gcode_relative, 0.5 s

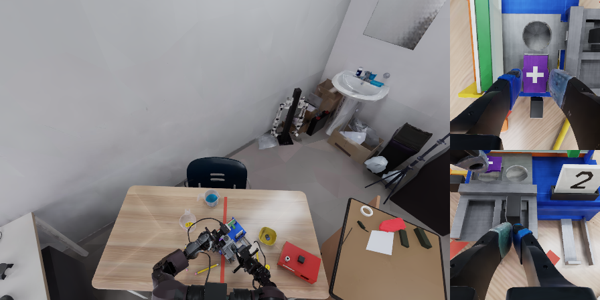R 271 -68 72, 65 58 -49, 67 -75 1, 0. L 312 17 79, 28 -31 -91, -75 -66 -1, 25. Camera -66 -15 1238, 67 3 -74, 5 -100 1

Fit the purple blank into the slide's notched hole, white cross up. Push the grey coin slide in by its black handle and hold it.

T1 G91 G1 X0.0 Y0.0 Z-0.1
T2 G91 G1 X-0.6 Y0.0 Z-7.1 A-0.1 B0.1 C0.0 S40.0
